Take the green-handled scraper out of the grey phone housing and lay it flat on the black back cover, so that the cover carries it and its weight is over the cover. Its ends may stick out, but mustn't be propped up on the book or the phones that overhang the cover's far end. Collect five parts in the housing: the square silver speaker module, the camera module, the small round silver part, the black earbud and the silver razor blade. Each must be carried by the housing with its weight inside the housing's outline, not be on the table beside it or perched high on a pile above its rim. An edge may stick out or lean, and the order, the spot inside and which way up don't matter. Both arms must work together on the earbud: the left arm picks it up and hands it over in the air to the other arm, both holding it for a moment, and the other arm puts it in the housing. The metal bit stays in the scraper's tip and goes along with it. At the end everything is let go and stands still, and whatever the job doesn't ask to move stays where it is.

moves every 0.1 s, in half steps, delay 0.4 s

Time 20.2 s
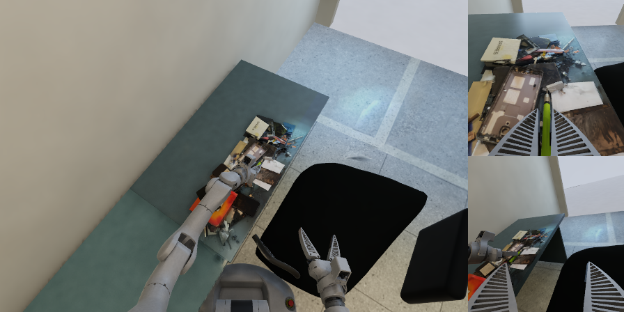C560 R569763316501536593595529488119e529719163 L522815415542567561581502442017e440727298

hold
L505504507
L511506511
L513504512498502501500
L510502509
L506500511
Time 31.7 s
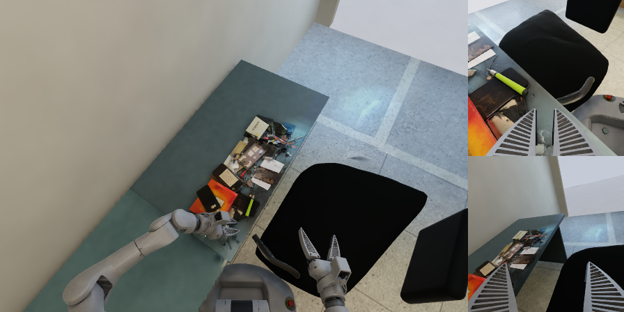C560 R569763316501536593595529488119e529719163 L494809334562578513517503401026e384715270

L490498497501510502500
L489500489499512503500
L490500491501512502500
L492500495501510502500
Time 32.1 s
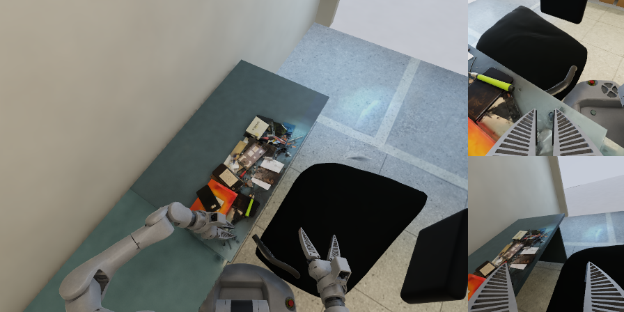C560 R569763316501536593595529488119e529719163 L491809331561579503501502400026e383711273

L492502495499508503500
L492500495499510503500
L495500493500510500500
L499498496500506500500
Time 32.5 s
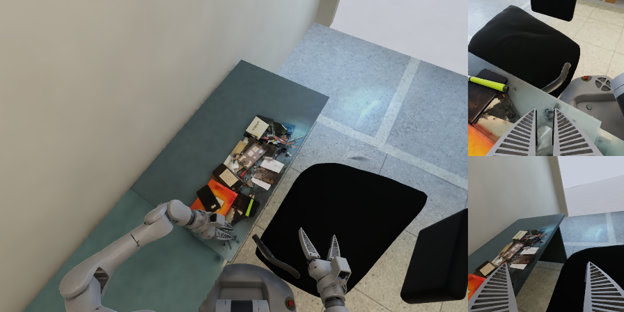C560 R569763316501536593595529488119e529719163 L489809328560580497493502400026e383710274

L499500498
L498500501
hold
hold
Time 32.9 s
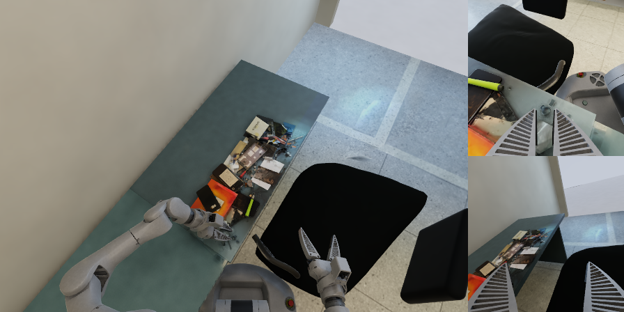C560 R569763316501536593595529488119e529719163 L488809327560580493488501401026e384709275

L506518498500490500500
L512530498500482500500
L512524493500486500500
L509516495500492500500
L510514498
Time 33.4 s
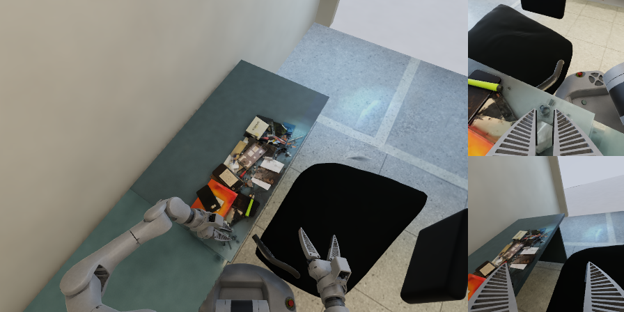C560 R569763316501536593595529488119e529719163 L489810328560580495490501401026e384710274

L508510499
L508510499
L506512500
L506512500
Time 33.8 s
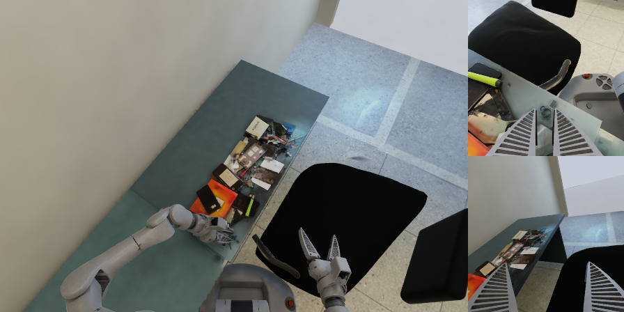C560 R569763316501536593595529488119e529719163 L491814327560580499497501400026e384712273

L504508500
L504508500
L504512500
L504512500
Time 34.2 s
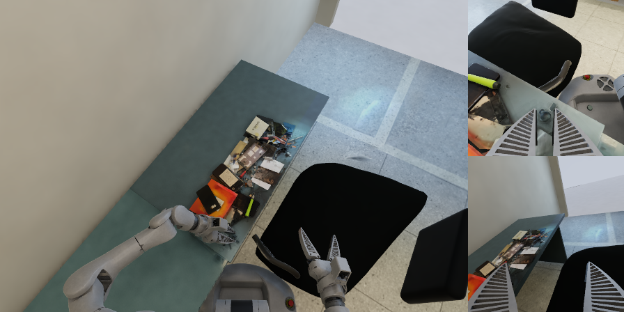C560 R569763316501536593595529488119e529719163 L492816327560580499497501400026e385714273

L504510499
L504506499500498500495
L502502499500498500495
L501502497498500501490
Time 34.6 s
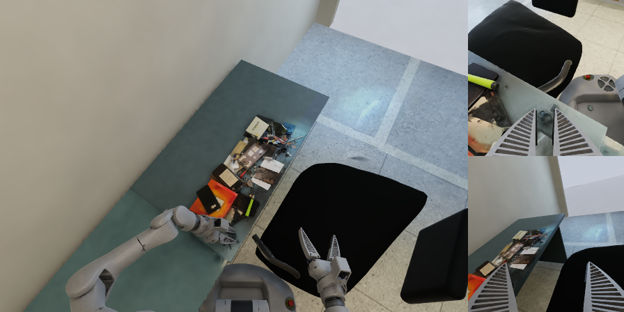C560 R569763316501536593595529488119e529719163 L493817327560580499497501400026e386715274

L497502499498500501490
L497500499498498501491
L497500499500498500495
L497500499500500500495
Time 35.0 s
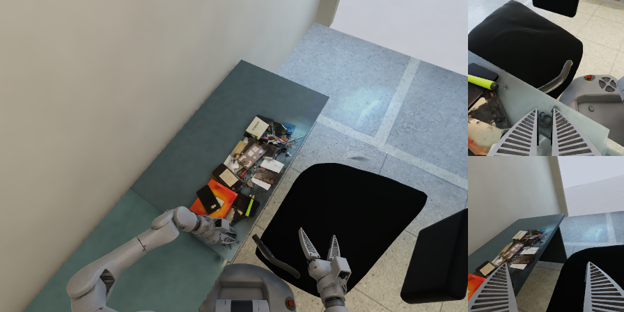C560 R569763316501536593595529488119e529719163 L494818327560580499497501400018e386715274

L498500501500500500495
L498500501500500500505
hold
hold
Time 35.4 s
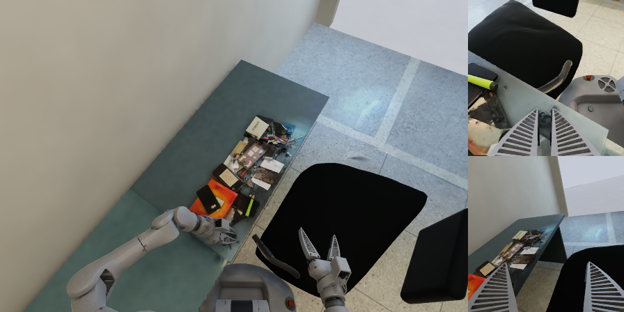C560 R569763316501536593595529488119e529719163 L494818326560580499498501400018e386715274

L498498501
L498496501
L500496500
L502494499
L502494499
L500496500
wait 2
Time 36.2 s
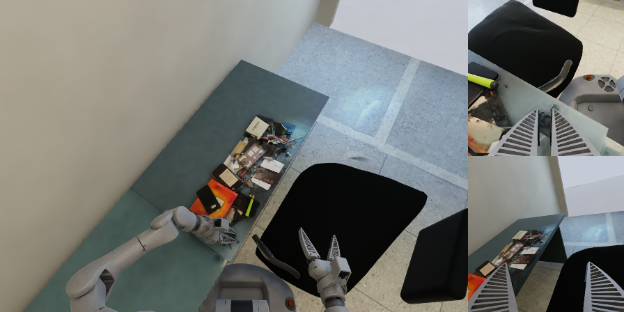C560 R569763316501536593595529488119e529719163 L493817326560580500498501400018e386715274

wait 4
R479512506503488497460 L511478500
R458522513509478495460 L520456501498498501500
R447530518512472491460e579524488 L526448512492490496500
R439532520514468491460e585532494 L529448519486482490500
R436534522514464491468 L524464523481476488500
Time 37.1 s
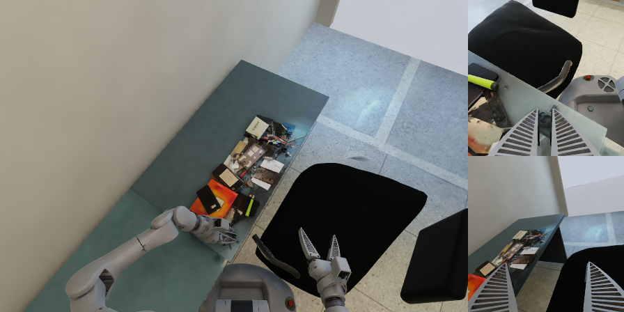C560 R566764317496535594596528493086e534720162 L494814326560580499498501400018e386714274

R438532523514466491493 L516478526477474489500
R440532522514468491500 L514486525477474489500
R438530523514466491500 L517484528476472488500
R436530524514466491500 L516486526476472488500
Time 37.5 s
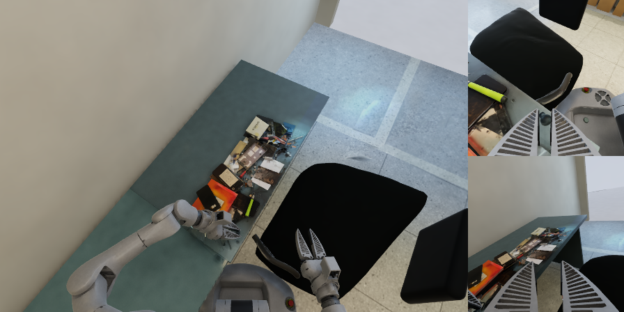C560 R553771321477527593596523517031e545726163 L499804330565576499511489401018e387714276

R436530524514466491500 L515488524476472488500
R434530523514466491500 L515488524476472488500
R436530524514466491500 L515490522477474489500
R438528527514470493500 L514490520477476489500
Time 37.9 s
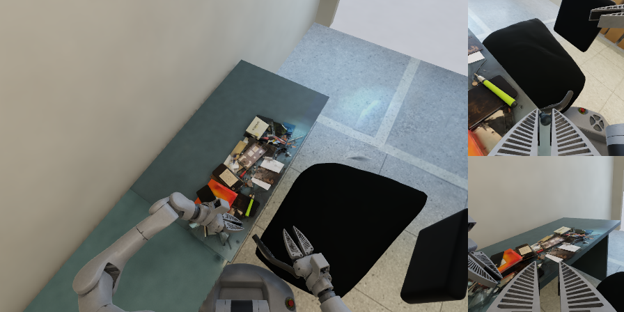C560 R541778324457521588590514541031e555736170 L502800336572570500528471409018e389717276

R438526534512474493500 L513490519479478489500e518530496
R451518529509480495500 L511496513485482493500
R459512532507486495500 L514496510485484493500
R459512532505488496500 L513494512484484491500
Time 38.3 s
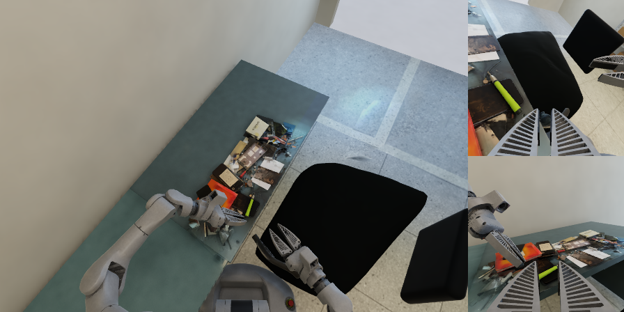C560 R528785329440517578579506560031e562745180 L504796341577563503541455421018e391722275

R464510530506490498500 L511496513485484493500
R478506521504494499500 L508500505490490495500
R481504518 L508500504492492496500e497492503
R480504516 L505498507492490496500e493488505
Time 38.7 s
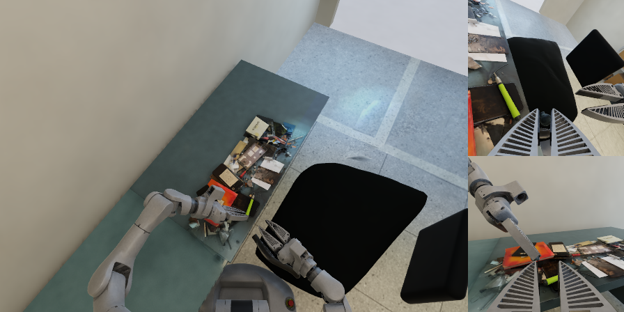C560 R520789334433516572573501568031e564751189 L506793344580559507547444432018e393726275

R483506517 L496500517493490498500
R487504516 L499500513495492498500
R490504512 L503498509495494498500
R491504510 L503500503496496500500e496488506
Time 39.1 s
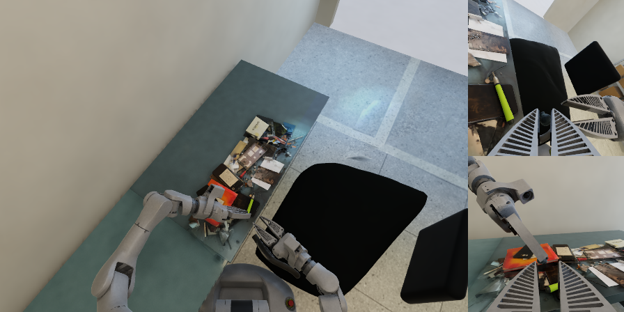C560 R516789338431515571572500570031e564753194 L508792345582557508549438438018e394727275

R491504510500498500500 L503502503496496500500e492484507
R491504510 L496502512500494500500
R490504508 L498500511499494498500
R491504505 L500500506
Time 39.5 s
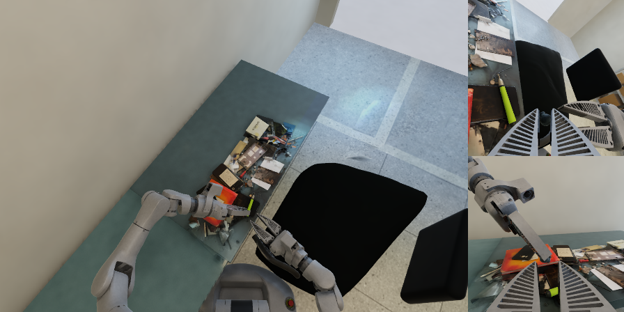C560 R514790339431515571572500570031e563754196 L509791345582556508550435442018e394726275

R495504504 L500502506e496488506
R499504503 L501502504e496488506
R498504501 L495504508
L498502505
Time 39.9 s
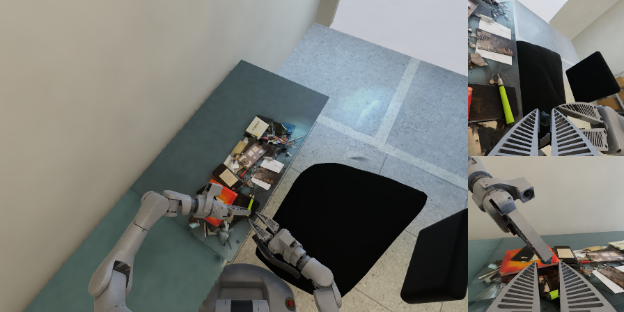C560 R513790341431515570571500570031e563755197 L508791347582556510551435444018e393725275

L500502504
L500502504
hold
hold
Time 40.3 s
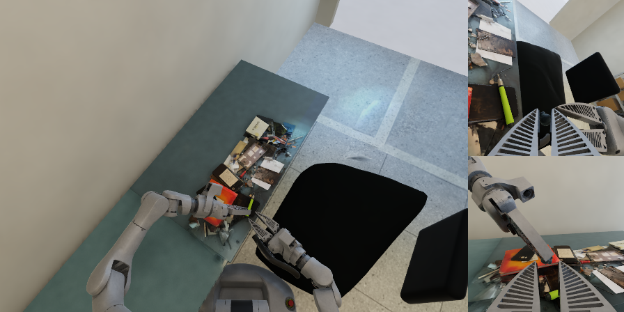C560 R513790341431515570571500570031e563755198 L509791347582556510551434445018e392723276

hold
hold
hold
R494500507
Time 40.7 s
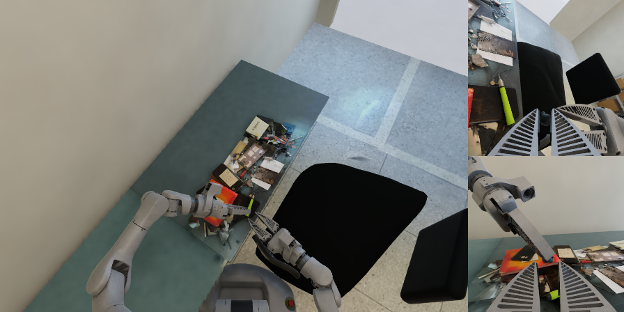C560 R512791341431515570571500570031e563755198 L509791347582556510551434445018e392723276

R490502512
R488502515
R488500515
R493498509
R495500508
R493502509
R493500509
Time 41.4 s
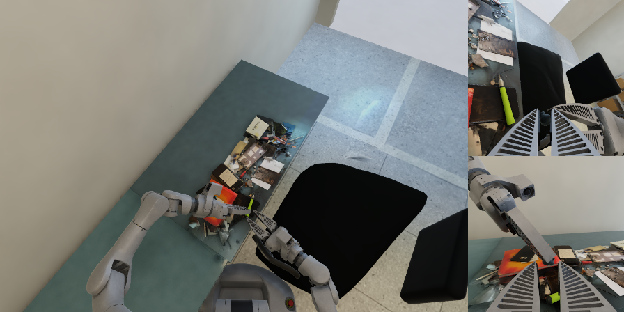C560 R510791344430515570571500570031e562756200 L509791347582556510551434445018e393723276

R496500506
R496500506
R494500507
R495500508
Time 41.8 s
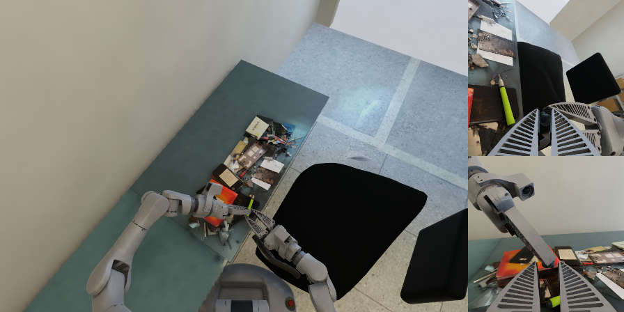C560 R509791345431515570571500570031e561757201 L509791347582556510551434445018e393723276

R496500506
R497500503502500499495
R498500501500500500495
R501496502500500500490
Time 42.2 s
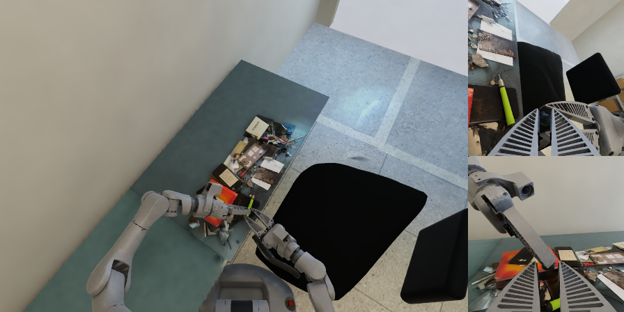C560 R508791346431515570571500570031e561757202 L509791347582556510551434445018e393723276

R501496502500500500490
R501494502502500499490
R500494500502500499491
R500494500502500499495
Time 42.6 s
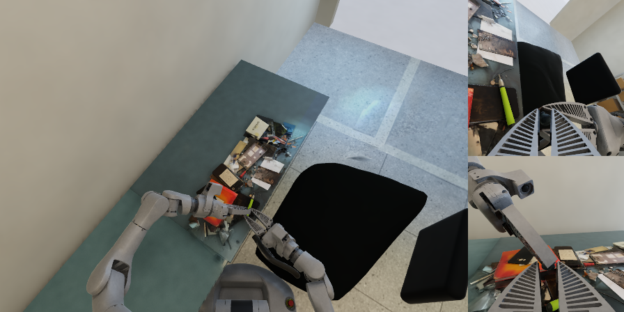C560 R507792347431516570571500570023e561757203 L509791347582556510551434445018e393723276

R500496500500500500495
R499496498501500502495
R499498498501500502505
hold
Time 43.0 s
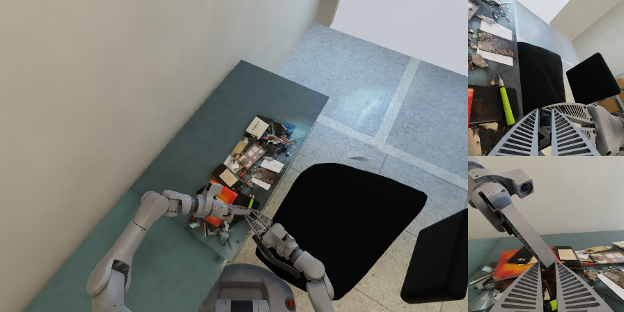C560 R507792347431516570571499570019e561757203 L509791347582556510551434445018e393723276

hold
hold
hold
hold
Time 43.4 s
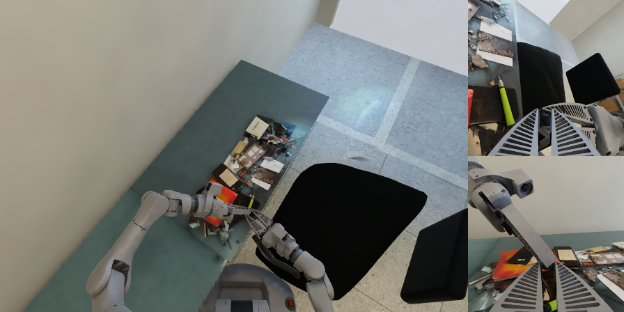C560 R507792347431516571571499570019e561757203 L509791348583555510551434444018e393723276

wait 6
R499498498500500500514
R499498498500500500510
R500502500500500500505
R502506499
R502506499
R500504500
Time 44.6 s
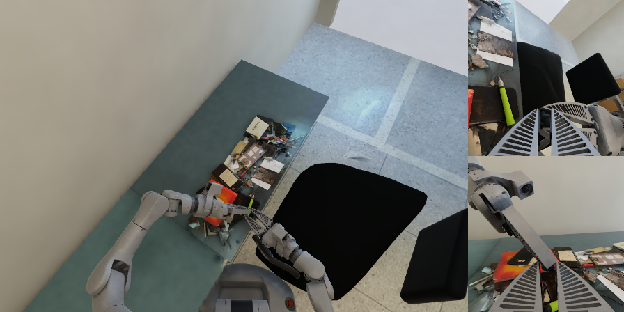C560 R507791347431515571571499570029e561757203 L509791348582556511551435444018e393723276

R501502502
R501500502
R501496502
R499494503
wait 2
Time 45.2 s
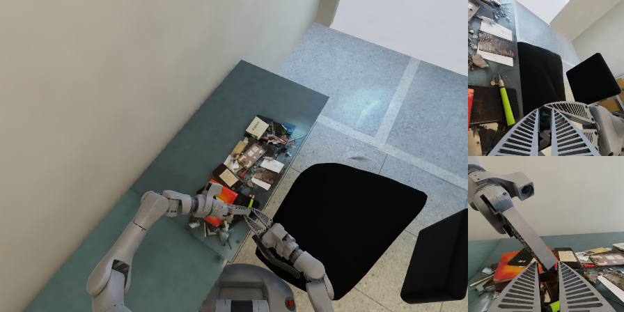C560 R507791347431515570571499570029e561757203 L509791348582556511551435445018e393723276

R501498502500500500495
R501498502500500500495
R500498500500500500490
R500498500500500500490
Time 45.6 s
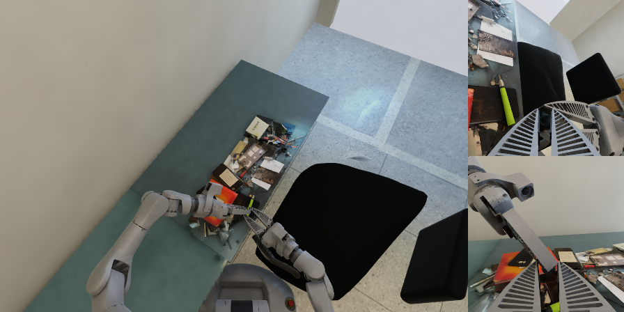C560 R507791347431515570571499570028e561757203 L509791348582556511551435445018e393723276

R500498500500500500490
R500498500500500500495
R500498500500500500495
R500498500500500500495
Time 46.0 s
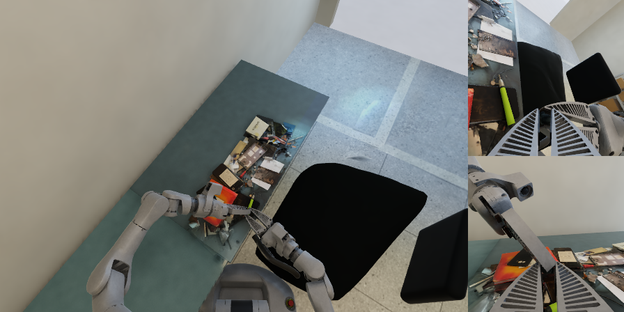C560 R507791347431515571571500570020e561757203 L509791347582556510551434445018e393723276

R500498500502500499505
hold
hold
hold
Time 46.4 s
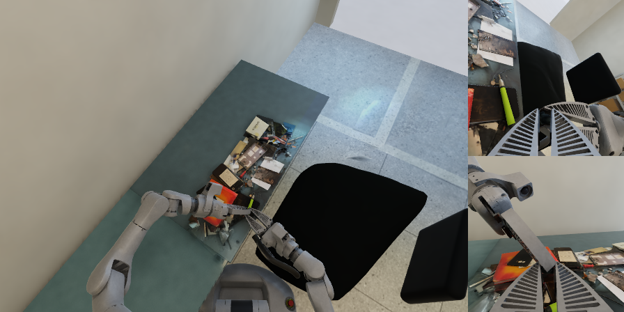C560 R507791347431516571571499570019e561757203 L509791347582556510551434445018e393723276

hold
L500500500498500501515
L500500500498500501515
L501500497500500500509
L505498496
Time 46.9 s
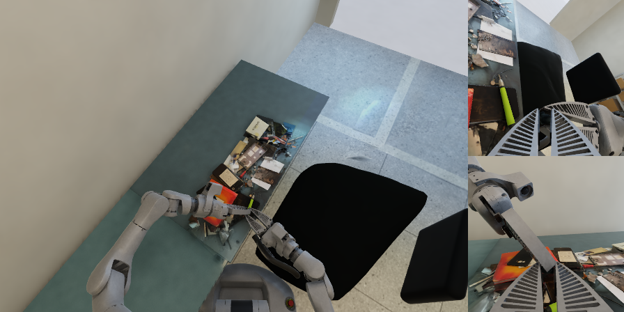C560 R507791347431516571571499570019e561757203 L509791347582556510551434445018e393723276

L505498496
L505498496
L495482504
L484468514
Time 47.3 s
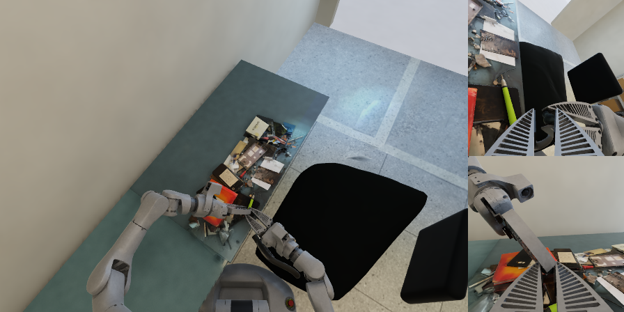C560 R507790347431515571571499570019e561757203 L508792348582556511552435445030e392723276

R501508525493504498500 L463460516
R502512552488508496500 L448456511
R501508572487512494500 L443466491e459452481
R503506576488514492500 L440476477e453448473
R503506578488514492500 L435480479
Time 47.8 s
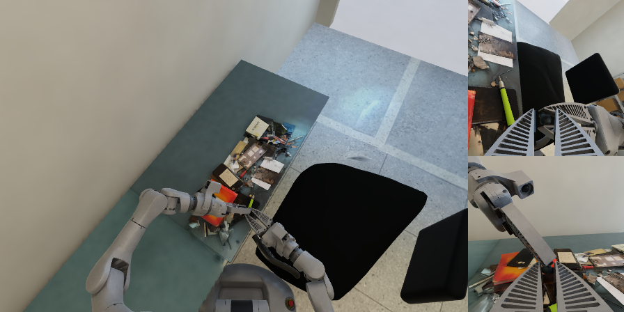C560 R507791348432517571572500569019e560758204 L506787349583555510551434445030e391720276

R503506578487512494500 L438480478
R502506580487512494500 L442480475
R504508580486514492500 L441482473
R502502551492510495500 L462490484
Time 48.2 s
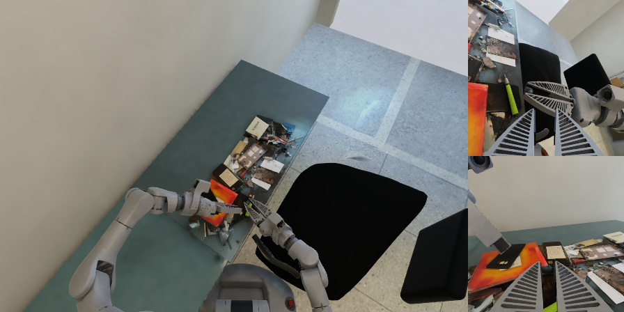C560 R508794364440528575579503562019e556760215 L494780344583556510551434445030e383712271

R502502551492508496500 L467492487e482466481
R505512564489512493500 L467484485e483462477
R505510577486514492500 L456486484
R502502551492508496500 L471490492
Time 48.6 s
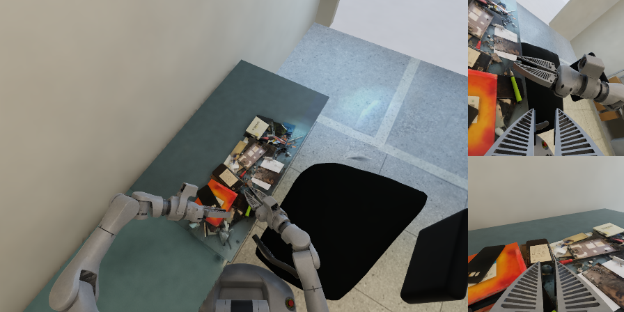C560 R508795375446535577583504556019e553761226 L485778340582556510551434445030e378706265

R502502552492508496500 L487498499
R505512564487512494500 L499496503
R501506577486514492500 L500494504
R499500549493508494500 L498494507
